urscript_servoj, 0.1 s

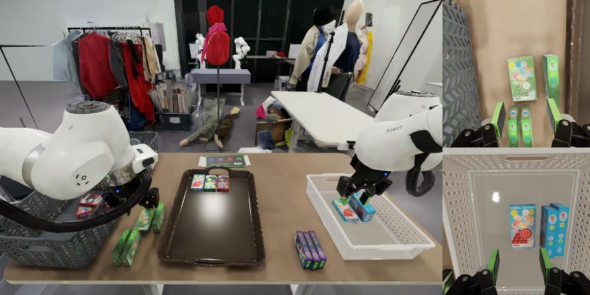R joints 1 -17 -1 -151 0 141 -1, 432 -412 78, 8 1 -100, 3 -100 0, 58. L joints -5 -23 -21 -157 -5 145 -21, 382 242 77, 17 0 -99, 1 -100 0, 58. Camera -17 0 532, 86 0 -51, 1 -100 0
servoj([0.0171, -0.2883, -0.0220, -2.6408, 0.0073, 2.4605, -0.0153]) # right
rq_move(80) # right
servoj([-0.0958, -0.3995, -0.3589, -2.7406, -0.0800, 2.5339, -0.3747]) # left
rq_move(81) # left

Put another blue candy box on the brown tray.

rq_move(82) # right
servoj([-0.0678, -0.3368, -0.3635, -2.7136, -0.0547, 2.5704, -0.3686]) # left
rq_move(102) # left
